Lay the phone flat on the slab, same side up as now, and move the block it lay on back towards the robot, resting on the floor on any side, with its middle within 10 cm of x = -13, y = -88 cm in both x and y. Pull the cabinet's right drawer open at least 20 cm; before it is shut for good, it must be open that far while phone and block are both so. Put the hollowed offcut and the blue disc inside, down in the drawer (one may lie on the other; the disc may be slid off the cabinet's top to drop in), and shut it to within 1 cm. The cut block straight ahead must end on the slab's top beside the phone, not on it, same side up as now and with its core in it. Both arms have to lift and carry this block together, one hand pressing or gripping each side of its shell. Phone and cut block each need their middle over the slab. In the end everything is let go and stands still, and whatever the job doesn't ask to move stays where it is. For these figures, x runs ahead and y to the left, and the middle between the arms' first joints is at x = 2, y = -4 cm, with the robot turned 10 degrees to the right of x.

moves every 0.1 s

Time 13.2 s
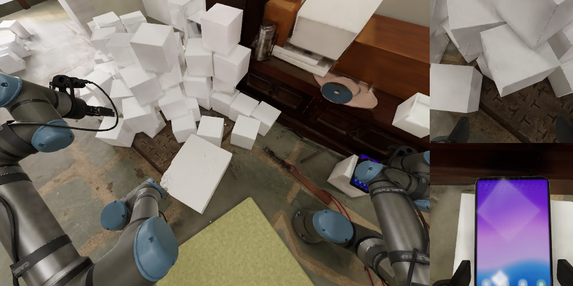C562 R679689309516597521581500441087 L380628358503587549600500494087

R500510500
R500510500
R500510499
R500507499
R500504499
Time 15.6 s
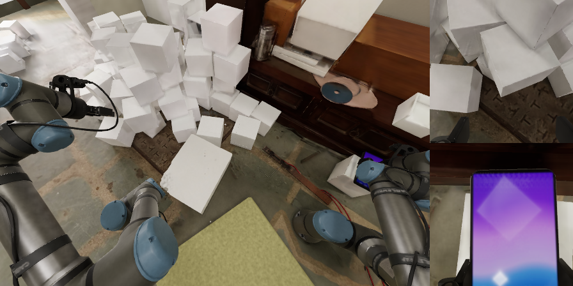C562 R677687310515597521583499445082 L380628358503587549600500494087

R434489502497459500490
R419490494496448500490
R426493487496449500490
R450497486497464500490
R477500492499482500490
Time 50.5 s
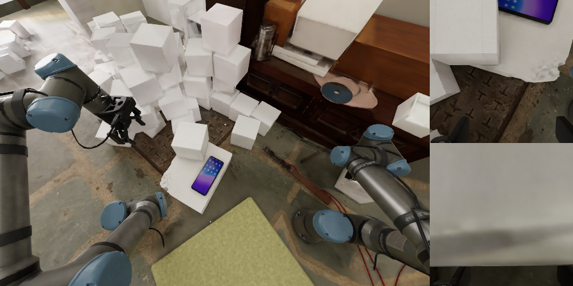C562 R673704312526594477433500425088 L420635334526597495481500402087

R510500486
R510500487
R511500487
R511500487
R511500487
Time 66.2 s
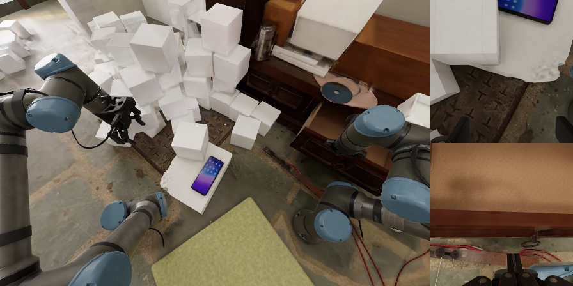C562 R622648321536592514576480439001 L420634334526597495481500402087

R478458591499502510500
R494464608502501510500
R514474619504500509500
R536483622506500507500
R554492617506500504500
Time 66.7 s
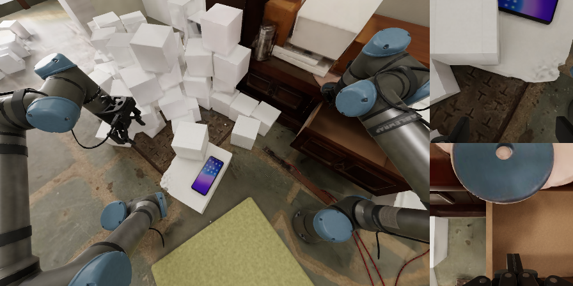C562 R626634372522596519578494437001 L420634334526597495481500402087

R566499604507500502500
R568504585506500501500
R559506562505500500500
R540505537503500500500
R518503515
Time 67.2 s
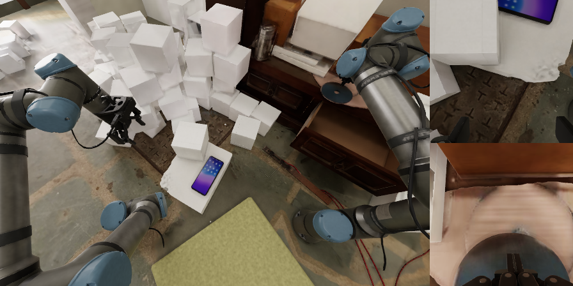C562 R651635403521594526578500437001 L420634334526597495481500402087

R505501504
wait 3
R501503501
R501504502
R502505503
R502506502
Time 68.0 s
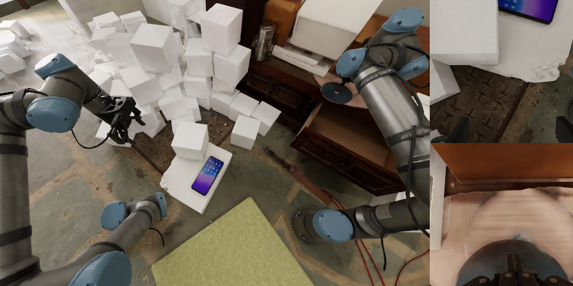C562 R652636404521594527578500437001 L420634334526597495481500402087

R502506502
R501506501
R501505502
R501505501
R501504501
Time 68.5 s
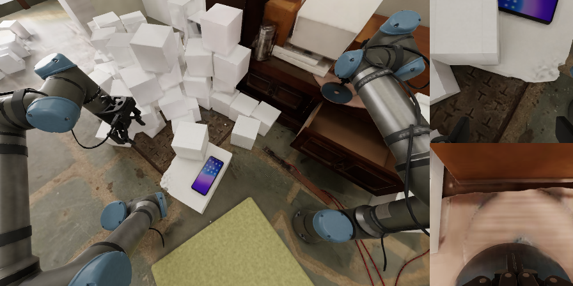C562 R652638405521594527578500437001 L420634334526597495481500402087

R501504501
R501504501
R501504501
R501504500
R500504500
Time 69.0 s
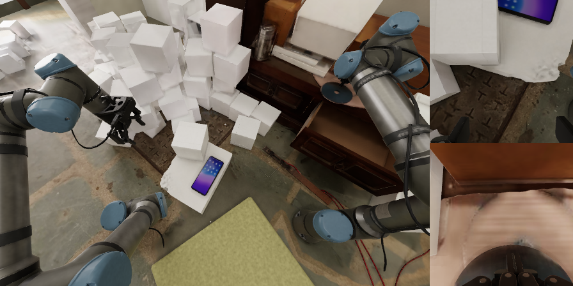C562 R652639405521594527578500437001 L420634334526597495481500402087

R500504499
R500504500
R500505499
R500504500
R500504499
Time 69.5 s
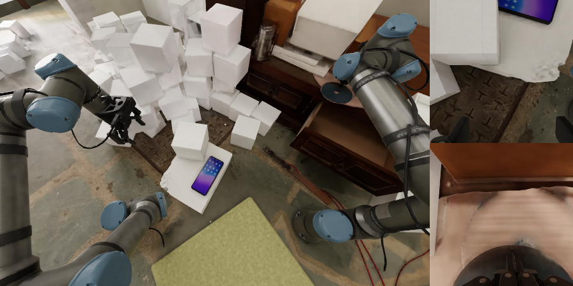C562 R652640405521594527578500437001 L420634334526597495481500402087

R500503499
R500503499
R500502499
R500502499
R500502499
R500502499
R500502499
R500502499
R500502499
R500502499
R500502499
R500502499
R500502499
R500502499
R500502497
R501502495
R502502489
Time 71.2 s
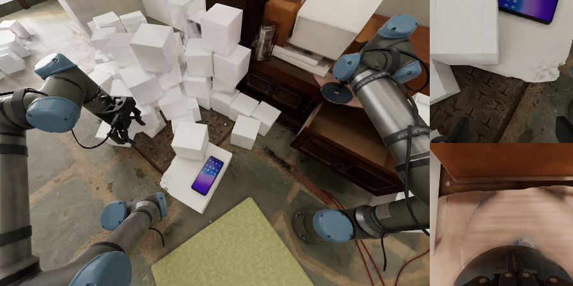C562 R652640405521594527578500437001 L420634334526597495481500402087

R502502485
R503502482
R503502483
R503503482
R503502482
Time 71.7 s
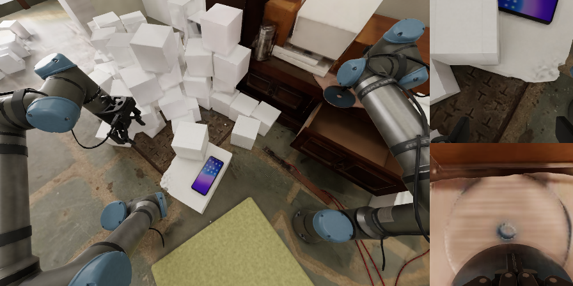C562 R653640398521594527578500437000 L420634334526597495481500402087

R502502486
R502502487
R502502486
R503502482
R503502482
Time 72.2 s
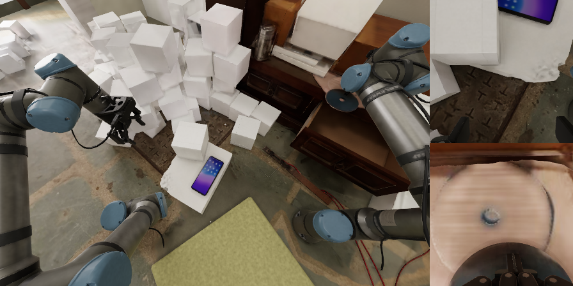C562 R654640391521594527578500437000 L420634334526597495481500402087

R503502482
R503502483
R502502487
R502502487
R502502486
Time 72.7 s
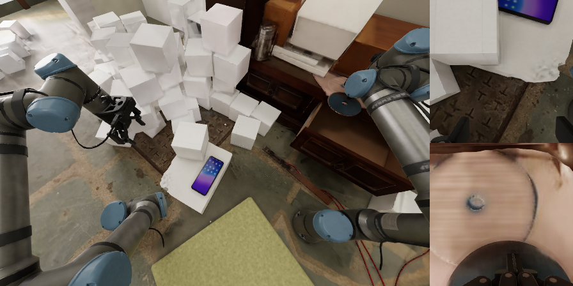C562 R655640385521594527578500437000 L420634334526597495481500402087

R503502482
R503502483
R503502484
R502502486
R502502487
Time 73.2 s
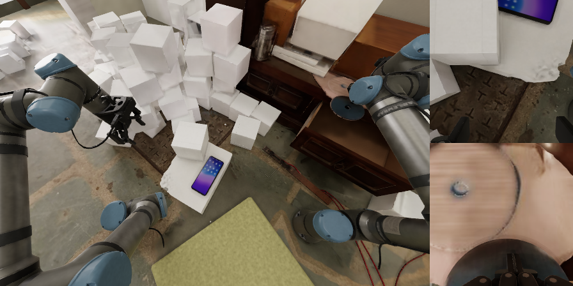C562 R656640378521594527578500437000 L420634334526597495481500402087

R502502490
R501502492
R501502493
R501502495
R501502497
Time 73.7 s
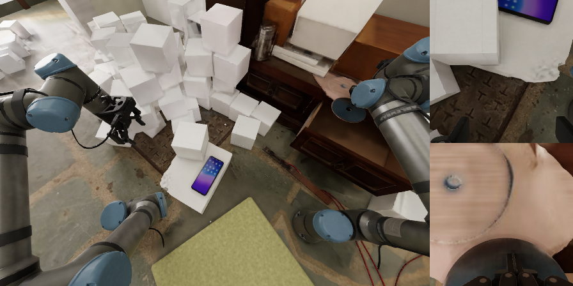C562 R657640376521594527578500437000 L420634334526597495481500402087

R500496499
R500490499
R500484500
R500487500
R500488500500500500540
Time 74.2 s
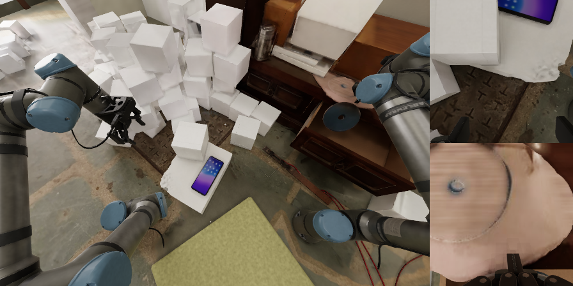C562 R657636375521594526578500437001 L420634334526597495481500402087

R500489500500500500540
R500491501500500500540
R500496501500500500534
R500499500500500500521
R500500500500500500508
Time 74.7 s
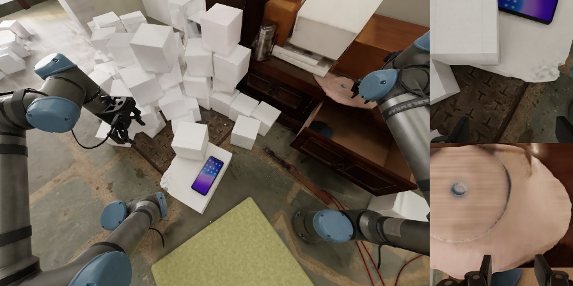C562 R657633375521594526578500437048 L420634334526597495481500402087

hold
hold
hold
R509494499
R533479495
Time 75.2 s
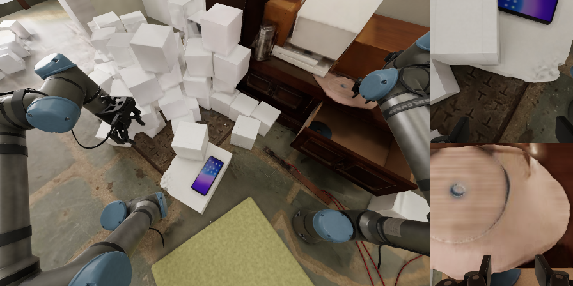C562 R659632375521594526578500437048 L420634334526597495481500402087

R562462488498500501500
R579453479
R576455474
R554468478499500501500
R525485489
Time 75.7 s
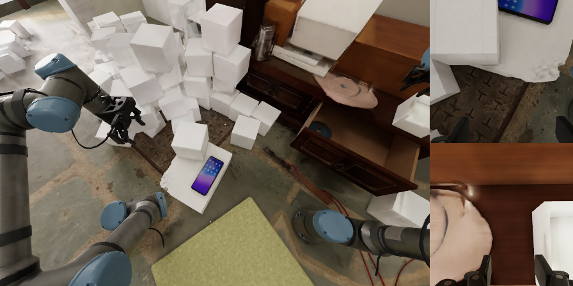C562 R688615366520595524578500437048 L420634334526597495481500402087

R506497498
hold
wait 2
R511504495
R531511485
R539514480
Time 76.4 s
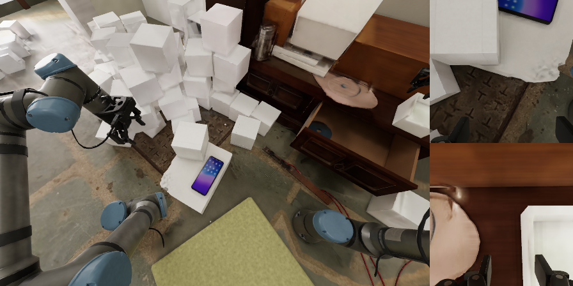C562 R695616363520595524578500437048 L420634334526597495481500402087

R525509487
R507503496
hold
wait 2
R500506499500500500496
R500512499
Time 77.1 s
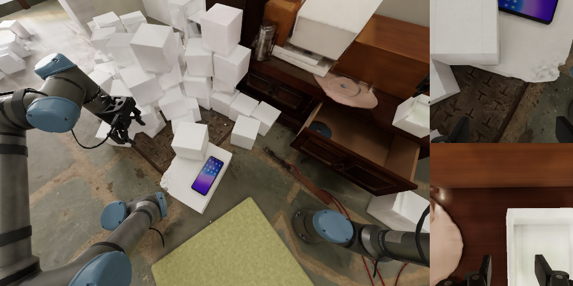C562 R699619361520595524578500437046 L420634334526597495481500402087

R500516499
R500514498
R500512498
R500511498
R500510499
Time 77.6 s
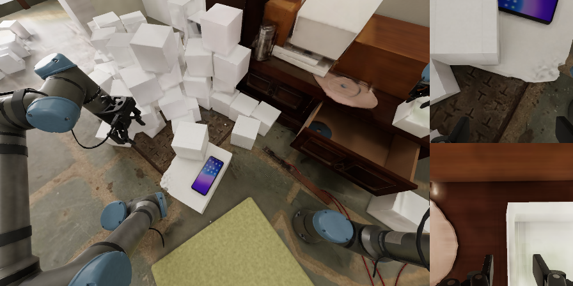C562 R699626360520595524578500437044 L420634334526597495481500402087

R500508498
R500505499
R500504499
R500502499500500500460
R500501499500500500460
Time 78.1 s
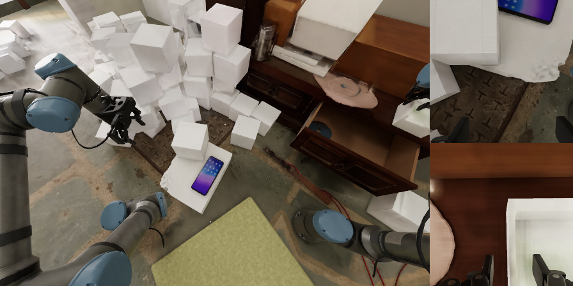C562 R699628360520595524578500437036 L420634334526597495481500402087

R500499499500500500460
R500499499500500500473
R500498499500500500489
R501498499500500500495
R501492500
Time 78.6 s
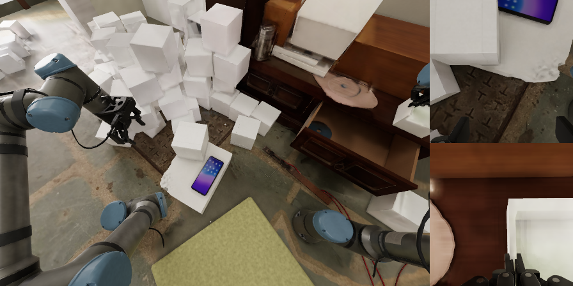C562 R699628360519595524578500437004 L420634334526597495481500402087

R501487500
R500483500
R500483499
R500486500
R500493500
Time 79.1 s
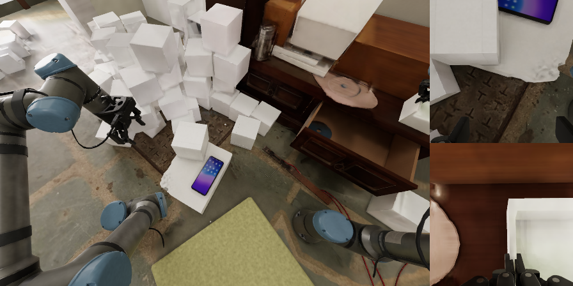C562 R699621360519595524578500437004 L420634334526597495481500402087

R500498500
hold
hold
R494498491
R478495468
R460494438500501500497
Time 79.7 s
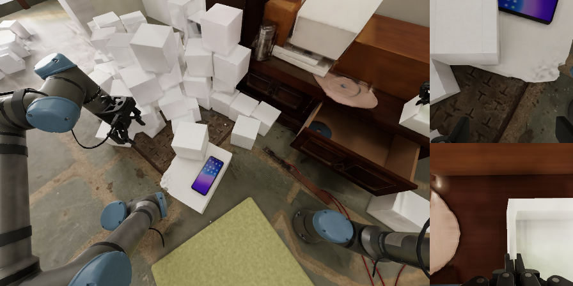C562 R694620353519595524578500437004 L420634334526597495481500402087

R449498416
R450506411
R459513421
R474513447
R488507475
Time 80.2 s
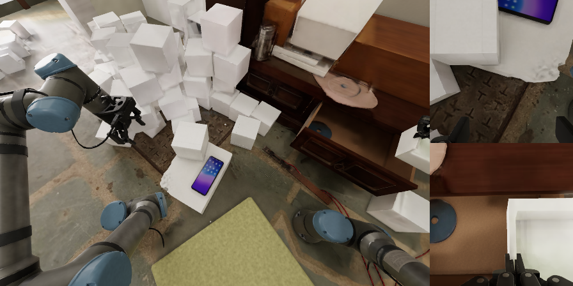C562 R676623321520595524577500437004 L420634334526597495481500402087

R497502494
hold
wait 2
R500506502
R501524508
R501548514
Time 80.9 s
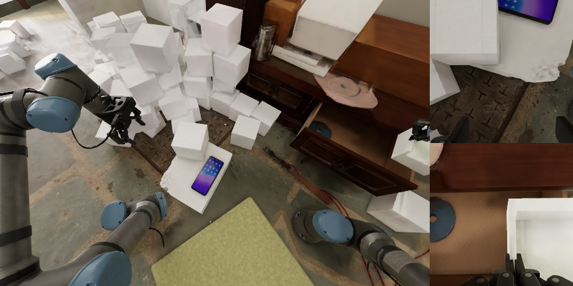C562 R676629321520595524577500437004 L420634334526597495481500402087

R500569516
R498581514
R496585508
R495579502
R495565497
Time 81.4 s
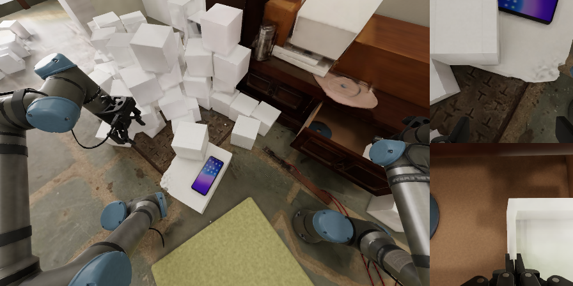C562 R674665326520595523577500437004 L420634334526597495481500402087

R496542497501499500497
R498519498
R499504500
hold
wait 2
R500505500
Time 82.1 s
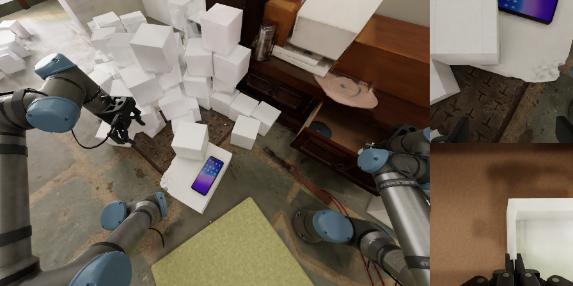C562 R674673325519595524578500437004 L420634334526597495481500402087

R500509500
R500513500
R500511500
R500508500
R500504500
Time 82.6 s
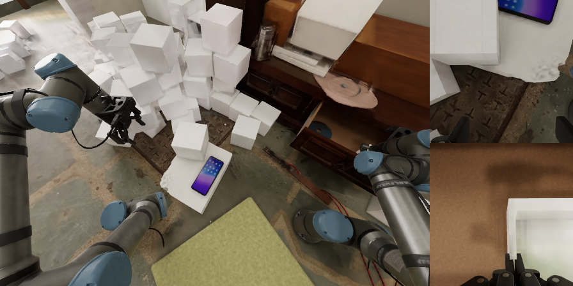C562 R674677325519595525578500437004 L420634334526597495481500402087

R500502500499500500540
R500501500499500500540
R500500500500500500540
R500499500500500500527
R500493500500500500514
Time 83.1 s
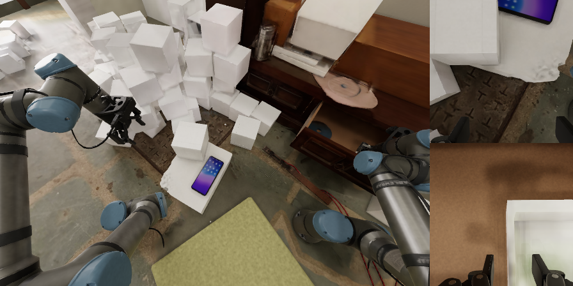C562 R674677325519595524578500437043 L420634334526597495481500402087

R500488500
R500483501
R500483501
R500483500
R500486500
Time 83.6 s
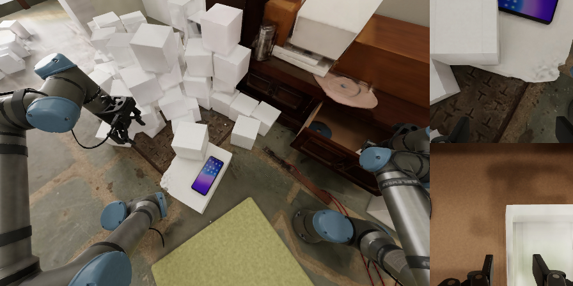C562 R674670325519595524578500437044 L420634334526597495481500402087

R500492500
R500497500
hold
hold
R497497502
R488492507
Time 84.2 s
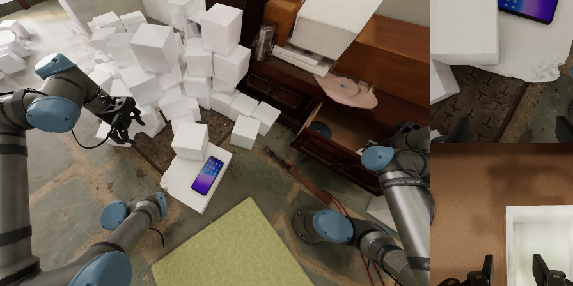C562 R673669325519595524578500437044 L420634334526597495481500402087

R475484512499500501500
R461476516498500502500
R450469515498501502500
R442464512498501501500
R439461506498501501500
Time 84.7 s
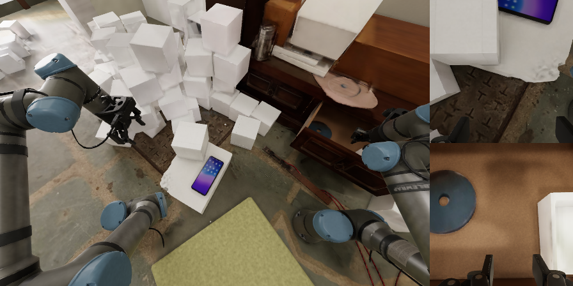C562 R652656331517596521577500437044 L420634334526597495481500402087

R439459500
R442458493499500499500
R447459487
R456462484
R465466482500500499500
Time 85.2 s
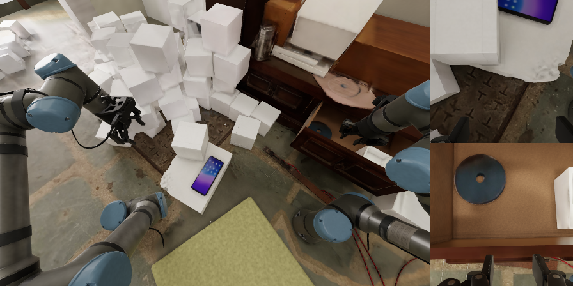C562 R628638327518596519577498437044 L420634334526597495481500402087

R474472484501500498500
R482479487
R490487492
R496494496
hold
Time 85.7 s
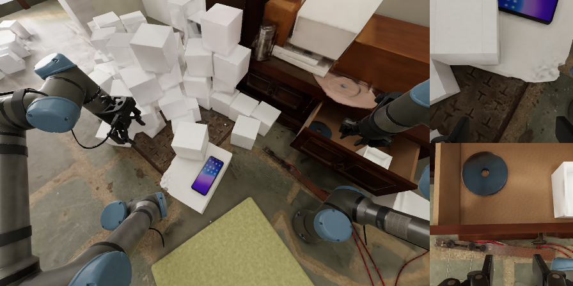C562 R622630322520596520577497437044 L420634334526597495481500402087

hold
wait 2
R499507499501500499500
R497526496503500496500
R495552494506500494500
R493570495509500493500
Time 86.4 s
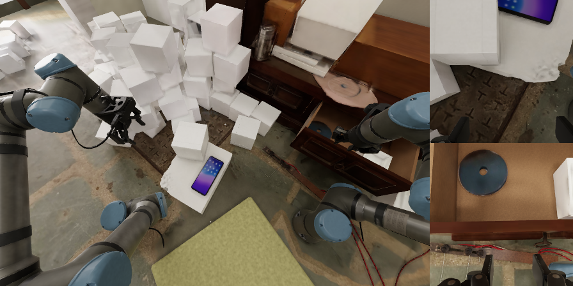C562 R621642321525594525577497436044 L420634334526597495481500402087

R492576499511499494500
R491568502511498495500
R493548503508498497500
R496522502504499499500
R499506501
